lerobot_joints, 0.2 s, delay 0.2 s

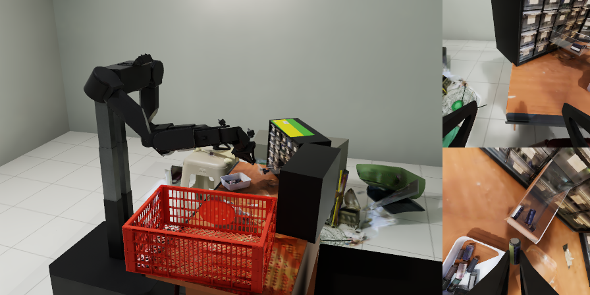R joints -53 1 33 -50 -9 48 52, 609 17 120, 38 38 -84, 91 -29 28, 11. L joints -5 -5 2 106 6 0 -31, 439 233 103, 94 0 -34, 1 -100 2, 99. Camera 1076 -1668 822, -32 88 -34, 94 34 0
{"right_j1.pos": -52.7, "right_j2.pos": 0.8, "right_j3.pos": 32.6, "right_j4.pos": -49.7, "right_j5.pos": -8.6, "right_j6.pos": 48.2, "right_j7.pos": 52.5, "right_grip.pos": 11, "left_j1.pos": -5.0, "left_j2.pos": -4.7, "left_j3.pos": 1.7, "left_j4.pos": 105.9, "left_j5.pos": 6.0, "left_j6.pos": 0.4, "left_j7.pos": -31.0, "left_grip.pos": 99}

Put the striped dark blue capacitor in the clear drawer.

{"right_j1.pos": -49.3, "right_j2.pos": -2.7, "right_j3.pos": 25.7, "right_j4.pos": -51.0, "right_j5.pos": -10.7, "right_j6.pos": 34.6, "right_j7.pos": 54.9, "right_grip.pos": 4, "left_j1.pos": -5.0, "left_j2.pos": -4.7, "left_j3.pos": 1.7, "left_j4.pos": 105.9, "left_j5.pos": 6.0, "left_j6.pos": 0.4, "left_j7.pos": -31.0, "left_grip.pos": 99}
